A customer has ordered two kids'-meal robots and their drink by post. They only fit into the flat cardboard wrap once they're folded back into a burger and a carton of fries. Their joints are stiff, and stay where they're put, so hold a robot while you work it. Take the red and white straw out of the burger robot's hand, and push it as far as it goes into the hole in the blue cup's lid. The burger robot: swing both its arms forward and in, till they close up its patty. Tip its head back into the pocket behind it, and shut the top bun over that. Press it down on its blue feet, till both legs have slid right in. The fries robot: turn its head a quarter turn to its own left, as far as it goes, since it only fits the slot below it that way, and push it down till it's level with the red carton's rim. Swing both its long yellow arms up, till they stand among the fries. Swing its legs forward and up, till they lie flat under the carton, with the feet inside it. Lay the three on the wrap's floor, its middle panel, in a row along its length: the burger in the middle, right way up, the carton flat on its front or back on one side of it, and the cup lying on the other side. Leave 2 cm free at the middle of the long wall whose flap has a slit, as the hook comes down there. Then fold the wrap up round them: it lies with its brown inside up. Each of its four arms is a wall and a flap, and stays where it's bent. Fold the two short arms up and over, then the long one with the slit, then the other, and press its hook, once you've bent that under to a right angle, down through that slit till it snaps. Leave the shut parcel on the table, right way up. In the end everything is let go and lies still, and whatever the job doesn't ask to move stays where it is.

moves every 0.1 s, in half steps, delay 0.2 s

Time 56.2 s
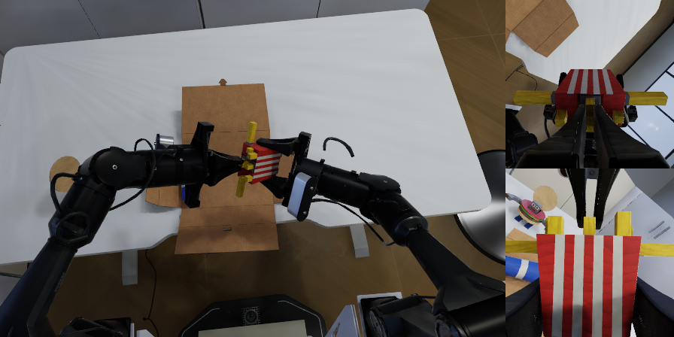C569 R499661320409514538519431570060 L492652314581554523523435573007

R495526482500492494490 L498464568512494485493
R490522476500490494490 L501466571513486489493
R487520472501488496490 L503466573515482490493
R484518467501486496490 L503466573515480490493
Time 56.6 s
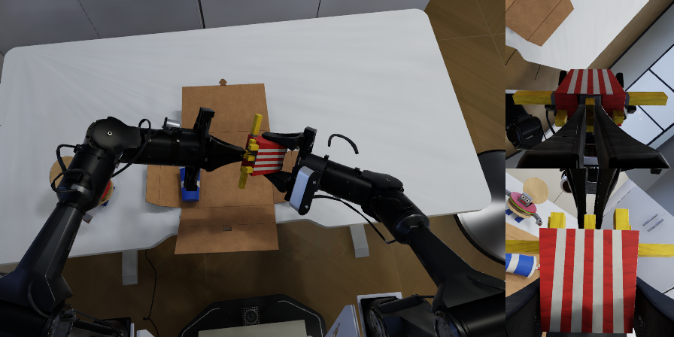C569 R502662323411514543522432569060 L494654318586549512527436572007

R480516461501484496490 L503466573515478490493
R477514456501482496490 L501466571515478490493
R473512453502478499490 L501466571515478490493
R471508448502476499490 L501464571515476490493
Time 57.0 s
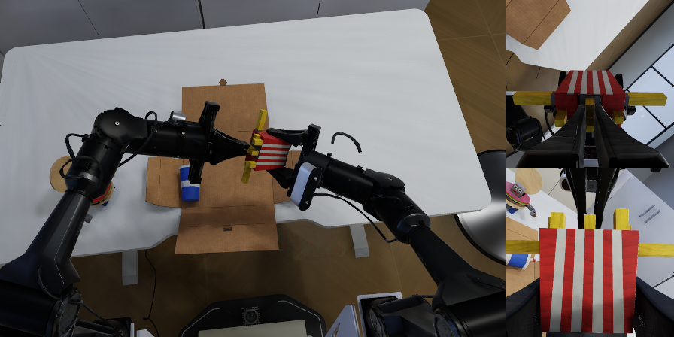C569 R504663326413516547524432569060 L495655321586549511528436572007

R467506445504474499490 L501464571515476490493
R464504442504474501490 L499464570515476490493
R463504440504472501490 L498462568517474490493
R461502438504470501490 L497460565515474490493
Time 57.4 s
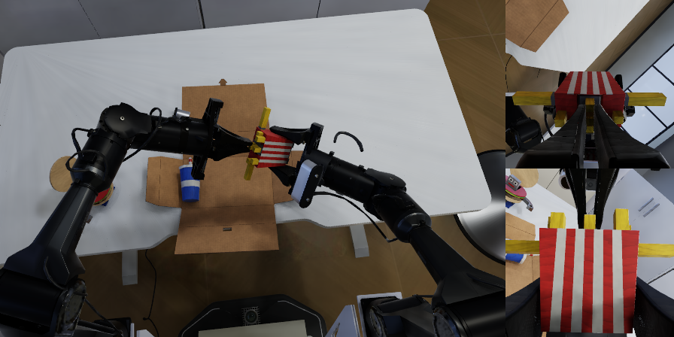C569 R505664327415518549525432569060 L496656323587549510528436572007

R460502435506470502490 L495460563515474490493
R460502435506470502490 L495460563517474490493
R458502435506470502490 L494460561517474490493
R458502435506470502490 L494460561517474490493
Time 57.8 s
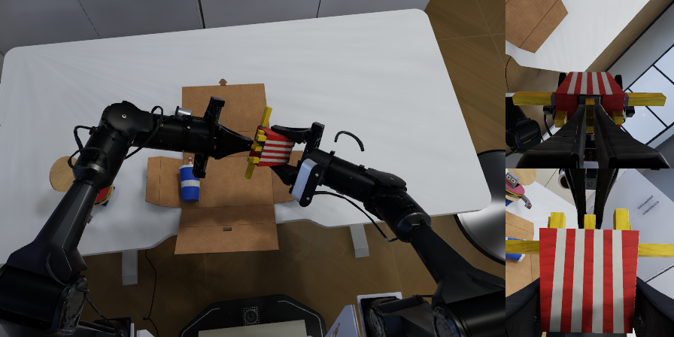C569 R505664327415518549526432569060 L497656323587549509528436571007

R458502435506470502490 L494460561515474490493
R458502435504470501490 L494460561515474490493
R458502435504470501490 L494460561515474490493
R458502435504470501490 L494460561515474490493
R458502435504470501490 L494460561515474492493
R458502435504470501490 L494460561515474492493
R458502435504470501490 L494460561517474490493
R500500500500500500490 L500500500500500500493
hold
R496500493 L501496504
R494500492 L501494504
R494500492 L499494504
R494500492 L506492502
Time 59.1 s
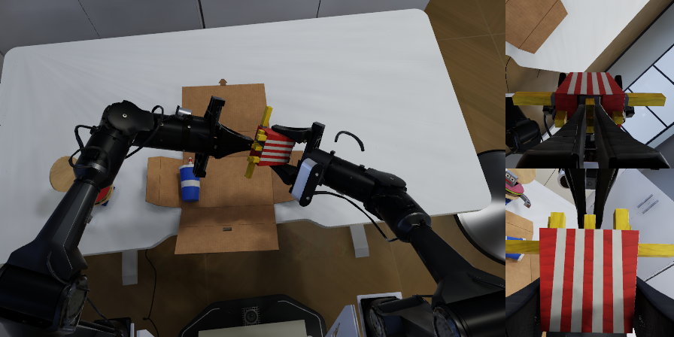C569 R506664328415518550526432569060 L497656324587549509528436572007

R494500492 L511490497
R494500492 L516490494
R494500492 L519490493
R494498492 L524488490
R494498492 L528486487
R492496492 L531484486
R490494491 L534484482
R488492491501494502490 L532482482
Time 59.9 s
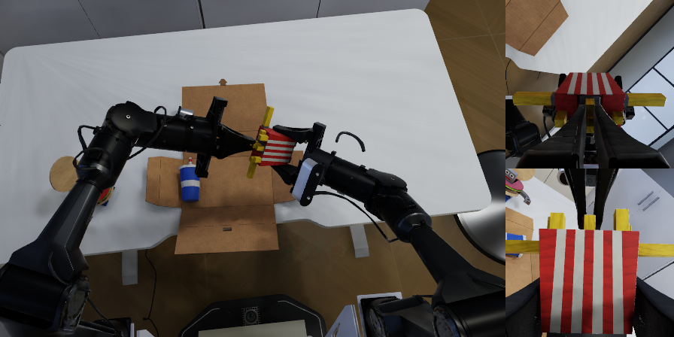C569 R507665328416519551526433569060 L498657324586551511528437572007

R486490490503494503490 L530480481
R485490488503492503490 L526480480500502494493
R485488488503492503490 L526478480500502494493
R485488488503492503490 L527478478500502494516
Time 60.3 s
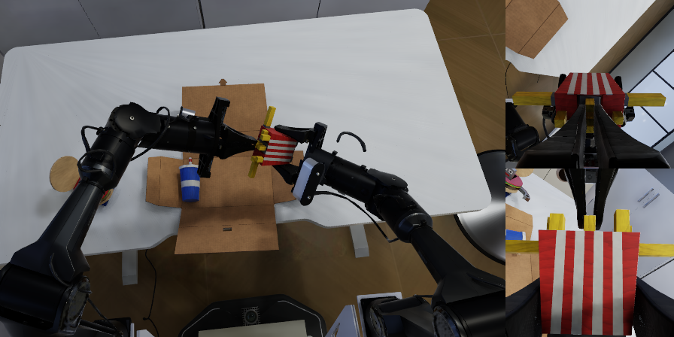C569 R507666328417520551526433569060 L498658324585551512528436572007

R485488488503492505490 L526478480500502494516
R485488488503492505490 L526478480502502494512
R498496499 L514480485504502495500
R498496499 L512480485504504495500
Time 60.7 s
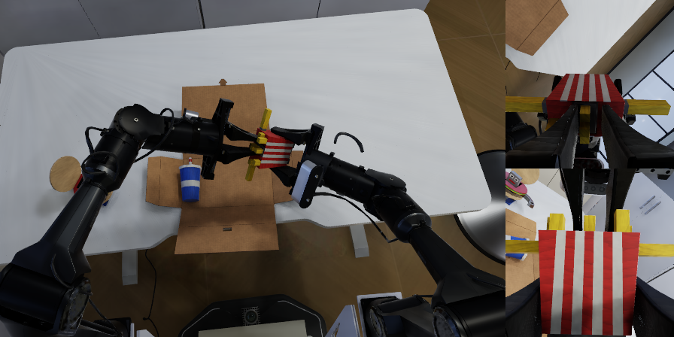C569 R505665327415519549525432569060 L500657324585551512527438573021

R498496499 L512484485504506495500
R498496499 L512484485504506495500
L510486486503506497500
L492476483505500495500
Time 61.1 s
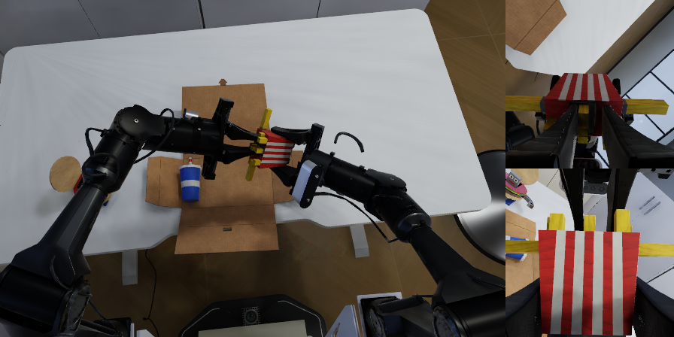C569 R505665327415518549525432569060 L500657324585550513526437573021

L476466483508494492500
L461460483511490491500
R504504507 L449458488515486492500
R511512513497508495490 L459466497512488493500
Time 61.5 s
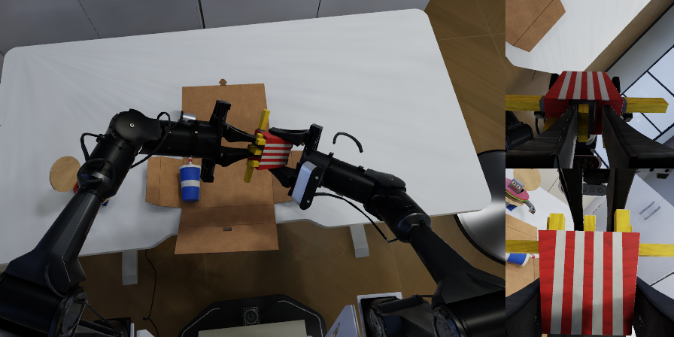C569 R504663325413516546524432569060 L499655322586549515524436573022

R516514517495510495490 L470476504509492496500
R507514504497504495490 L465472507509494498500
R499514489501496498490 L453462506509494498500
R488512474502488499490 L449460511509494498500
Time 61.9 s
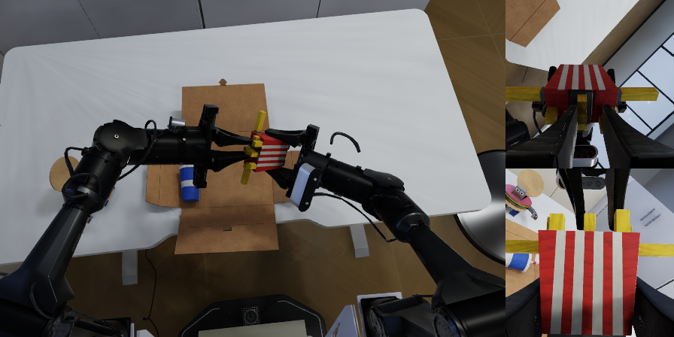C569 R503663325412515545523431569060 L496652320587545519519433572022

R483512464504482501490 L454460518509492498500
R477514454504478501490 L472470536511490499500
R473516447506474502490 L484478552511488499500
R476518452504478499490 L493484564511486499477
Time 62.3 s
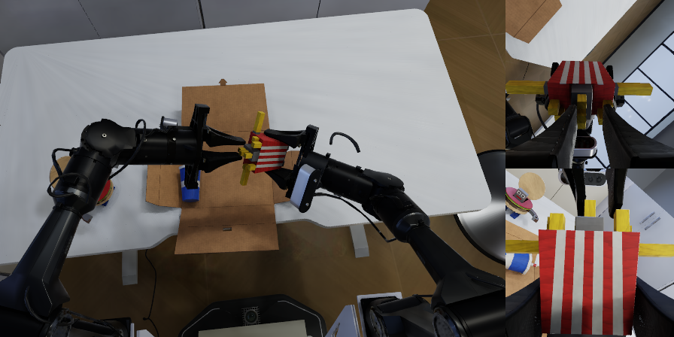C569 R502661323411513543522430568060 L493650318588545517520433572023

R478518452505478497490 L497490572511486499476
R476522450505478495490 L493484579513482497489
R475522446506476493490 L484478574513478497493
R470522442506474493490 L484478574516476496493
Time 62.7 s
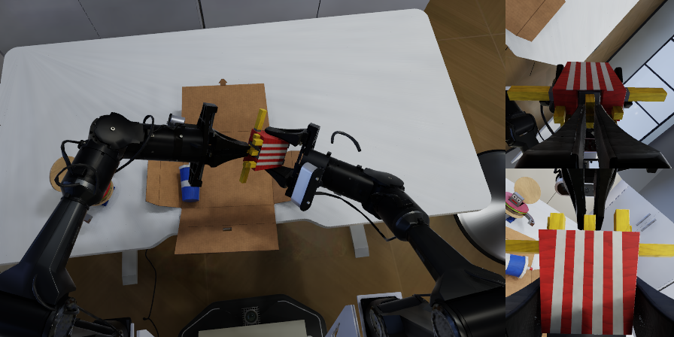C569 R503661325411511545526431568060 L496652319588546512524435572008

R469522440505474495490 L485478577516476496493
R467522439505474495490 L487480579516476496493
R465520437505472495490 L488480582516474496493
R462518434505470495490 L488480582516474496493
